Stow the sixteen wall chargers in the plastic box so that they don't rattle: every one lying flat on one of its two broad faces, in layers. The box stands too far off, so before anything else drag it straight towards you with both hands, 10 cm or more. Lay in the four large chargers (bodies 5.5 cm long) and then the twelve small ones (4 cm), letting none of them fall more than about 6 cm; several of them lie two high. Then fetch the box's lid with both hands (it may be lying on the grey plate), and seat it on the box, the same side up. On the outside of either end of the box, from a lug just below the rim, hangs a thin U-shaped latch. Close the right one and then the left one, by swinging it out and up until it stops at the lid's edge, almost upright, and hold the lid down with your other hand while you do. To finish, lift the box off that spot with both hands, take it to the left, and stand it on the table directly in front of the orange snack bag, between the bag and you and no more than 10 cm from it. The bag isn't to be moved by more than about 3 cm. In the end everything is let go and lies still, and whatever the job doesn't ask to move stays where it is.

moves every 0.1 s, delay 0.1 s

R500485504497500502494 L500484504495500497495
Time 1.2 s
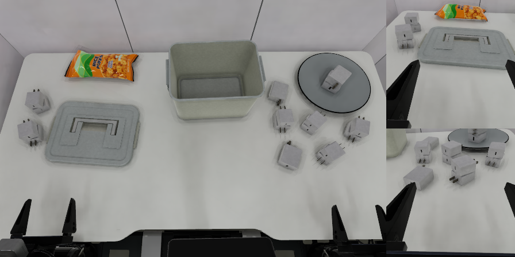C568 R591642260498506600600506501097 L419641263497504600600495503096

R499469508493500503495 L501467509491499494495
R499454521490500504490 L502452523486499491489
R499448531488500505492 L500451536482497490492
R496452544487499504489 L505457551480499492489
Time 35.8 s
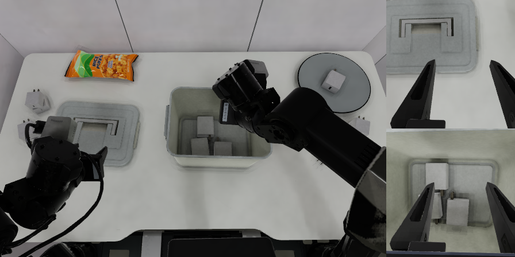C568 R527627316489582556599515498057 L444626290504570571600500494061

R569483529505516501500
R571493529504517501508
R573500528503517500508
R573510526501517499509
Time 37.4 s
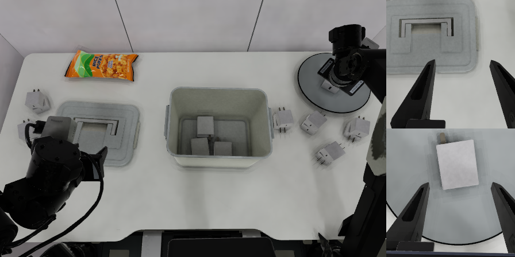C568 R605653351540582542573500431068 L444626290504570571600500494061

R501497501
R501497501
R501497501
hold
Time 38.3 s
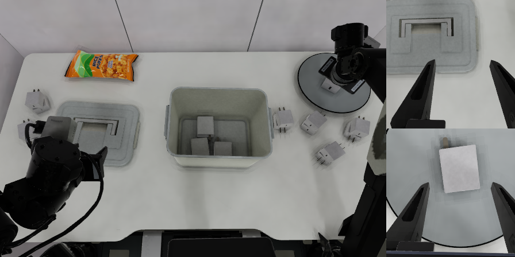C568 R606652353538582544575501434068 L444626290504570571600500494061

R509527506494492504500
R506523506496494504500
R505516505498496503500
R502508503499498501463
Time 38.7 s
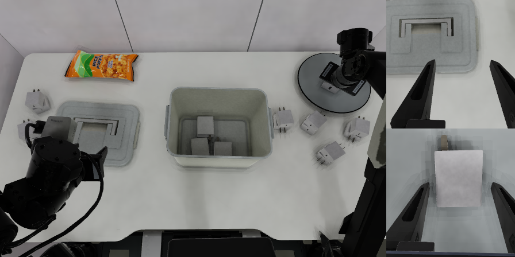C568 R609661355529586541581500441068 L444626290504570571600500494061

R501503501500499500463
R499502501500499500477
R499502501500499500484
R499502500499500500484
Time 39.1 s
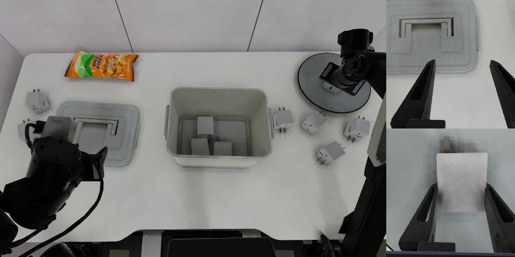C568 R609662355528587541582501442048 L444626290504570571600500494061

R499502500499500500484
hold
hold
hold
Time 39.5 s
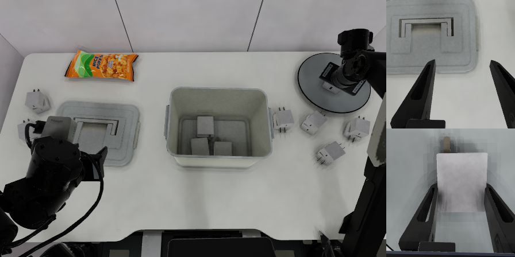C568 R609662355528587541582501442048 L444626290504570571600500494061

hold
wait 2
R497486496502498498490
R494471493504497497490
R483451486508495495490
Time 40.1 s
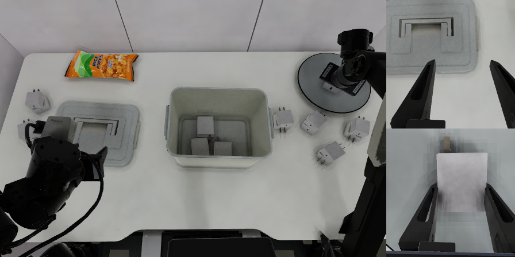C568 R609661355529586541582500443048 L444626290504570571600500494061

R474438483511494493490
R460440477511492493490
R452446474511491493490
R445457471508490494490
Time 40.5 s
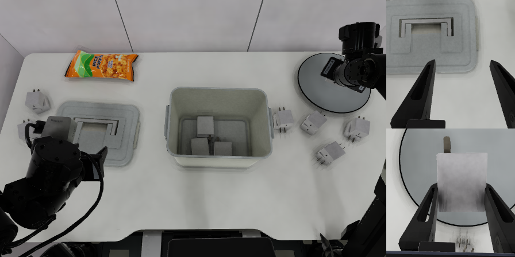C568 R598641347532578554586499450048 L444626290504570571600500494061

R441463470507490495490
R439471468505490495490
R437475466503489495490
R436479466501489496490
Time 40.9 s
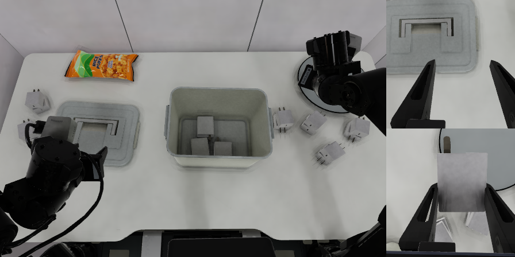C568 R577628335531571564592495460048 L444626290504570571600500494061

R435481466500489497490
R434484467499488499490
R434489466497487499490
R437505467493487501490
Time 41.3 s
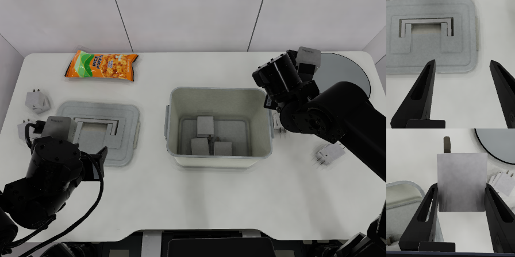C568 R552623321525571565596490474048 L444626290504570571600500494061

R438518469491487503490
R453539478488490505490
R465553487487491506490
R483559496488495505490
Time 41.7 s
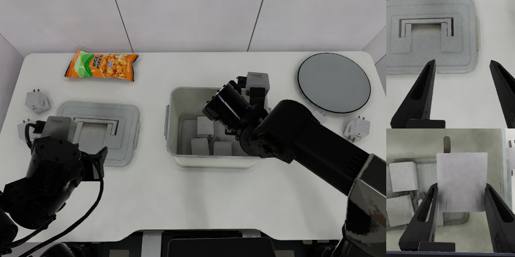C568 R531633310510581557599493491048 L444626290504570571600500494061

R492557501490497504490
R499548505492498503490
R502540506494499503490
R503530505496500503490
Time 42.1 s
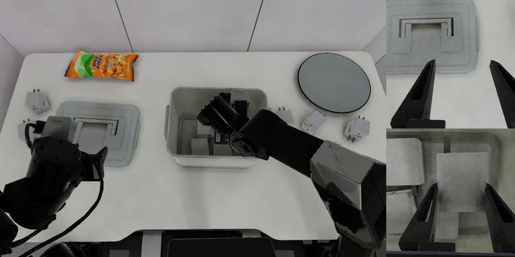C568 R526654311503589546600499497048 L444626290504570571600500494061

R503524504496500502490
R502512502498500501514
R502503501500500500510
R502500499500500500507
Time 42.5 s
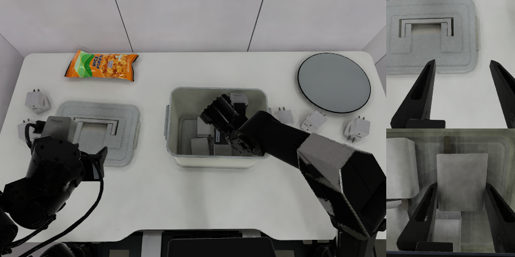C568 R526662312500591542600501497053 L444626290504570571600500494061

R502499500
R502499500
R502499500
hold
hold
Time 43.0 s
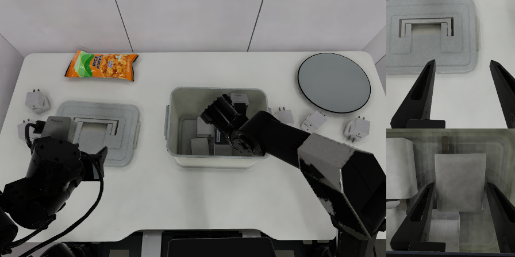C568 R526662312500591542600501497057 L444626290504570571600500494061

hold
hold
hold
R500484496503501498500
R500469493505503497500
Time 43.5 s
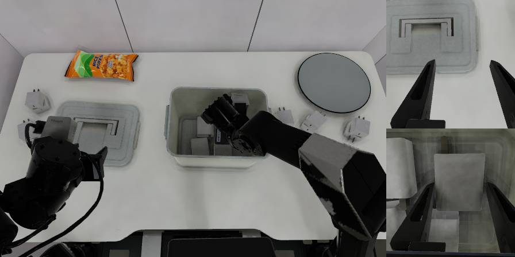C568 R527662312502591542600500497057 L444626290504570571600500494061

R497448490509505498500
R496437489512507498500
R501432486515510498500
R505432484517513498500
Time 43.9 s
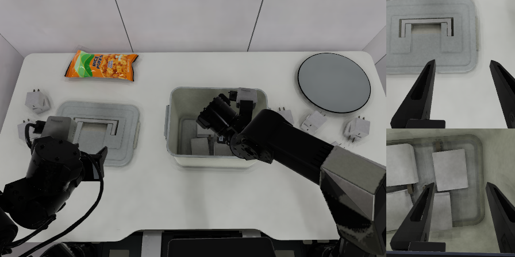C568 R529643308512584553599494486057 L444626290504570571600500494061

R518447482517517501500
R528463481516520503500
R546485479511521506500
R557501480507521509500
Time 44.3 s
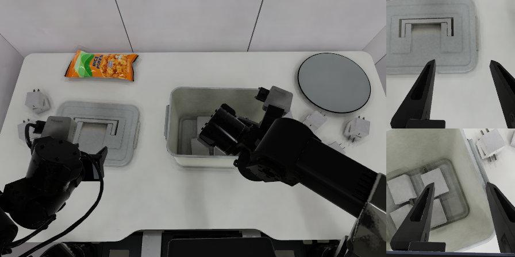C568 R539625302527571565591504459057 L444626290504570571600500494061

R567508481502521511500
R569510484498520512500
R569512487494519514505
R569513490491519515505
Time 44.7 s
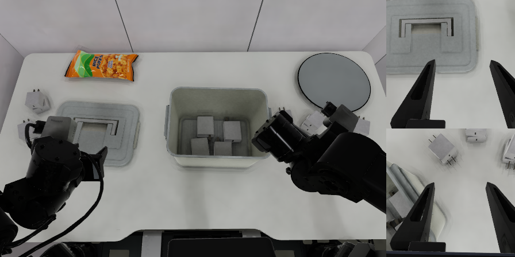C568 R563628296532576557575517436058 L444626290504570571600500494061

R565516495486517515500
R560520499482516515500
R546527503480514513500
R534533504479511511500
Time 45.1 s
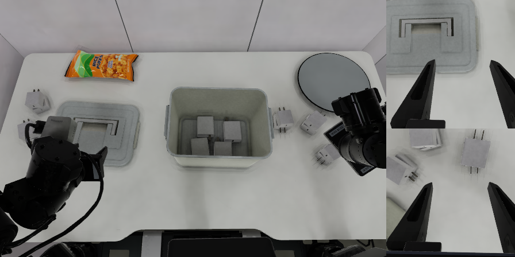C568 R586635294523592533558514420061 L444626290504570571600500494061

R519532505483505508500
R511528504487501506500
R504515502494500503500
R502505501
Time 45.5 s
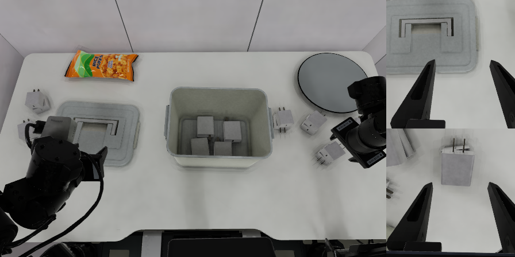C568 R593647295514598511553501415061 L444626290504570571600500494061

hold
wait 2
R500513503500504500500
R501525505500508500500
R502528502498505500500
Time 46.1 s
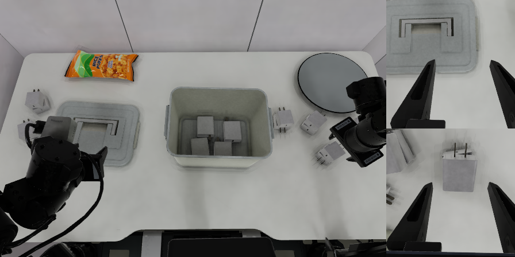C568 R593650297514598511549503413061 L444626290504570571600500494061

R502525500
R502514500498500500462
R501505499499500500462
R501501500500499500477
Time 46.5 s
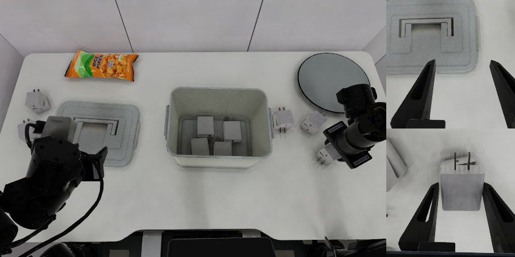C568 R593657297515599509547501412044 L444626290504570571600500494061

R500501500500499500484
R501501500499500500484
R500501500499500500484
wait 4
R497486499503494504490
R494471498506488509490
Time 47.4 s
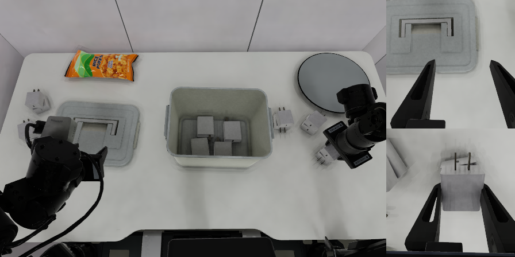C568 R593657297513599509549501413041 L444626290504570571600500494061

R485451498512483512490
R478440499516479512490
R465439500516476510490
R455442501516475508490
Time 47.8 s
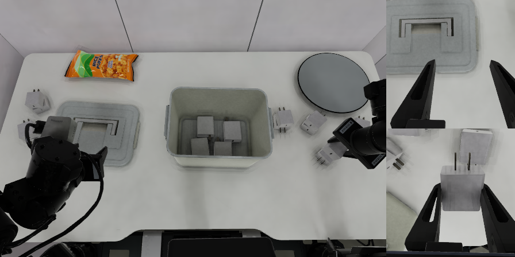C568 R586641295493598520569519430041 L444626290504570571600500494061

R443451504515473506490
R437459505514474503490
R430471507512475500490
R426481508510476498490
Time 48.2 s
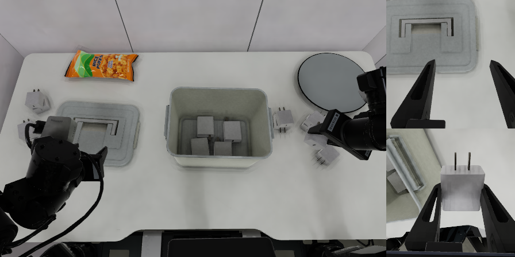C568 R565624296477592532586534462041 L444626290504570571600500494061

R426499509506477495490
R427511508504479493490
R434529506501483491490
R441540504499486489490
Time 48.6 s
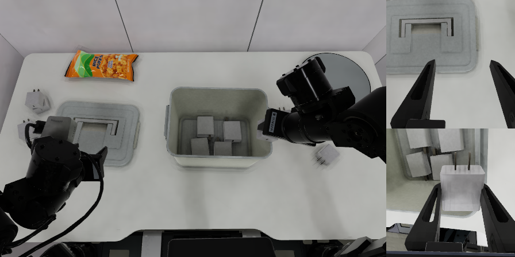C568 R538626299477592531596527491041 L444626290504570571600500494061

R457547501496490488490
R467549501494493489490
R480543500494498490490
R488537501495502491490
